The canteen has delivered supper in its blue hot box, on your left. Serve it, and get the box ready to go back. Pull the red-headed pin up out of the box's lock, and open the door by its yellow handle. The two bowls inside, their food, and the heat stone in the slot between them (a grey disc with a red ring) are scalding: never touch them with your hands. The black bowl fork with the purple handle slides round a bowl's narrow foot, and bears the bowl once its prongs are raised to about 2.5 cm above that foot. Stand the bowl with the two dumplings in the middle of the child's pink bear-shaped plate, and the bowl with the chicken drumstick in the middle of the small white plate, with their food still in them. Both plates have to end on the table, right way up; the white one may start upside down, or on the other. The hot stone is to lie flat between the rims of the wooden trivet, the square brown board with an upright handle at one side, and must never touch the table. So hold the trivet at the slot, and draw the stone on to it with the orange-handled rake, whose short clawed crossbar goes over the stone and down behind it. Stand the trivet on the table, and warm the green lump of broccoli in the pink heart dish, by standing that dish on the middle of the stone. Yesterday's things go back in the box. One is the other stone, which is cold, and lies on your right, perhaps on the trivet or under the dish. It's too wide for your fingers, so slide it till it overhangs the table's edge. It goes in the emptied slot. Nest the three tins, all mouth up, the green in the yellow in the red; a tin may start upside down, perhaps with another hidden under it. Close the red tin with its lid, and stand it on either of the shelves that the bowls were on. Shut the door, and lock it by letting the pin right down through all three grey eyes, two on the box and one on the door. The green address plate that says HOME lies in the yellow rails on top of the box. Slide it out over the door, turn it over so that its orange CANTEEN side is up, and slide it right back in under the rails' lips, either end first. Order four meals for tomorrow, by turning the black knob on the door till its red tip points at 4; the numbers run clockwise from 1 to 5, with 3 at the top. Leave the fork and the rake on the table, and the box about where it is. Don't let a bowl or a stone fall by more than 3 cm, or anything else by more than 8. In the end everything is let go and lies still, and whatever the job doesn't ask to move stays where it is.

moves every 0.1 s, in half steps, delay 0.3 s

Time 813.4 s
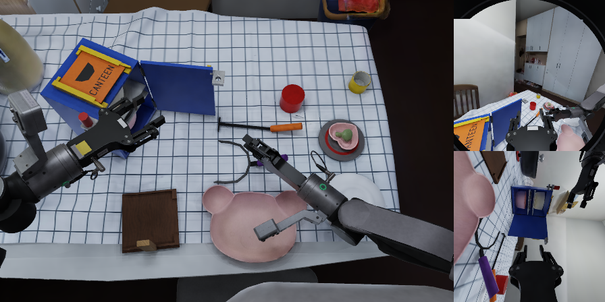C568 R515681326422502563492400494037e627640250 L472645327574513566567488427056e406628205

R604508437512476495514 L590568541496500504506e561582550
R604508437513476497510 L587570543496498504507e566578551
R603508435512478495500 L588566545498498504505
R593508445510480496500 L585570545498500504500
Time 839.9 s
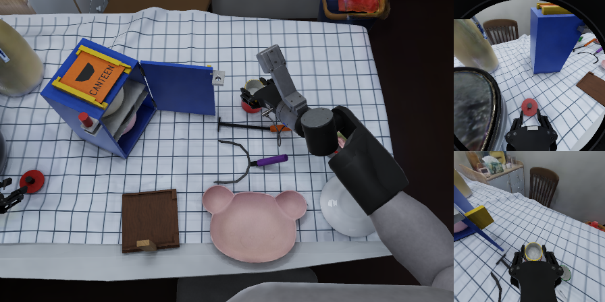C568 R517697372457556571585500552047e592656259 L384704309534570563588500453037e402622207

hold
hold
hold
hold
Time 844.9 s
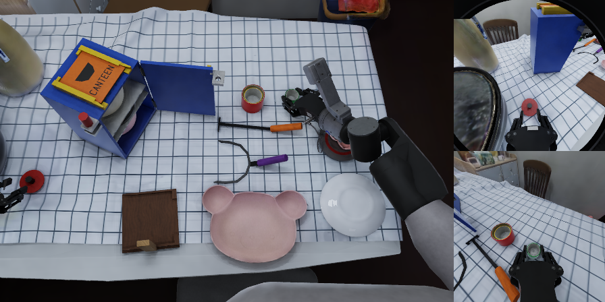C568 R542709373457557570585500552036e603655254 L384704309534570563588500453037e402622207

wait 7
R499472501
R499446501
R500442503
R500452500
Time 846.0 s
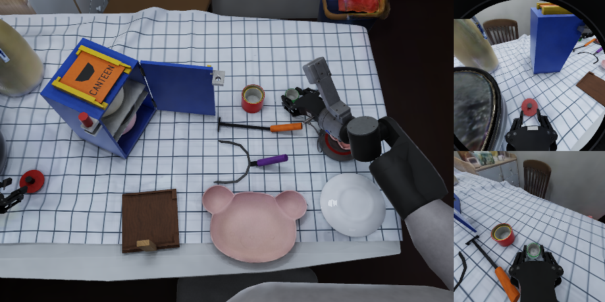C568 R542708373457557570585500552036e604655254 L384704309534570563588500453037e402622207

R482464486
R467468475
R446470457
R434466449
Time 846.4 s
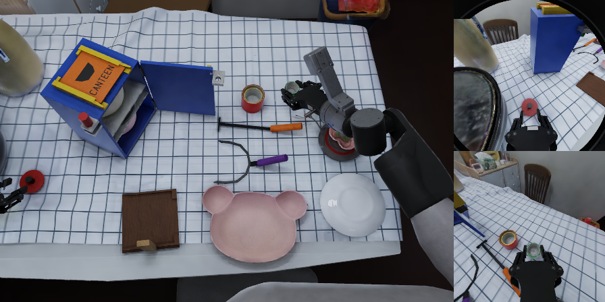C568 R541699372457557570585500552036e605654254 L384704309534570563588500453037e402622207

R440476454
R453488465
R470498476e480514483
R478500482e482512486
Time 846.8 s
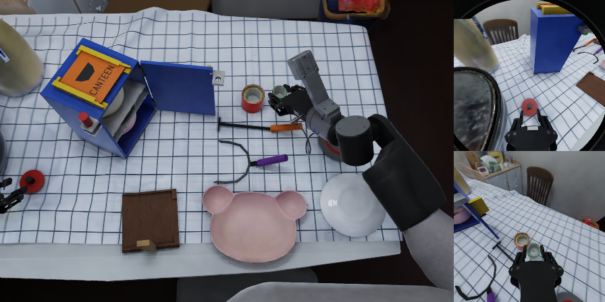C568 R531692364458557570585499552036e603657250 L384704309534570563588500453037e402622207

R491500492
hold
hold
hold
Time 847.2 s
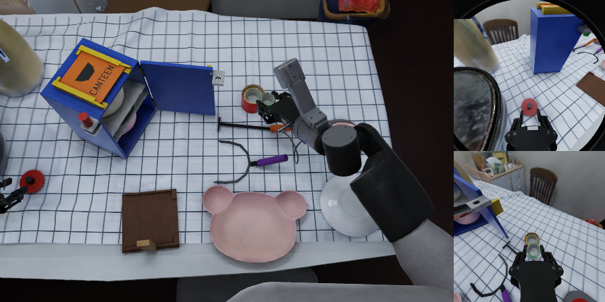C568 R524691359457557570585500552036e599659248 L384704309534570563588500453037e402622207

R489500521
R476500540501500501500
R469496549503500503500
R469496552504500502500
R478502538
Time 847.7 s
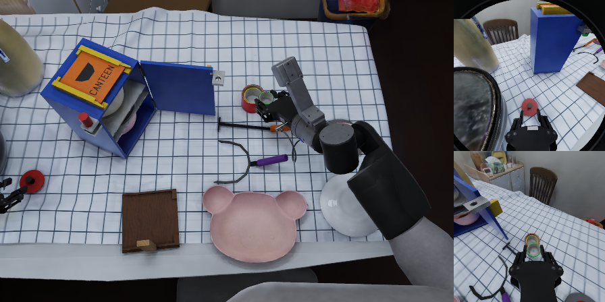C568 R524691361457557570585500552036e598659249 L384704309534570563588500453037e402622207

R486508523
R494518511
R497524503
R500528500
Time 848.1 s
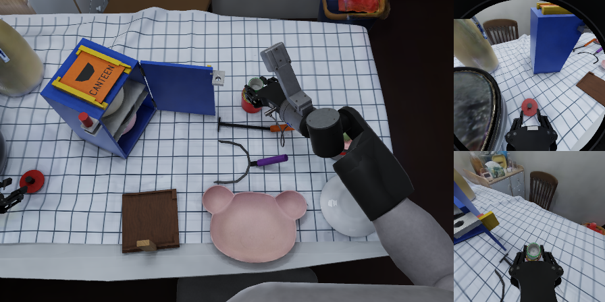C568 R518691370457555571585500552036e592658256 L384704309534570563588500453037e402622207

R500530500
R499528499
R499526496
R499516496
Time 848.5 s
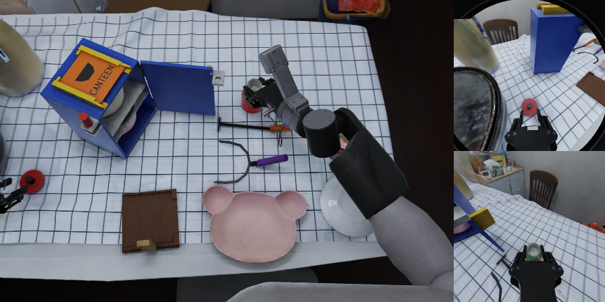C568 R518695371457554572585500552036e591658257 L384704309534570563588500453037e402622207

R500508497
hold
hold
R500502500500500500514 L506512510500500500494
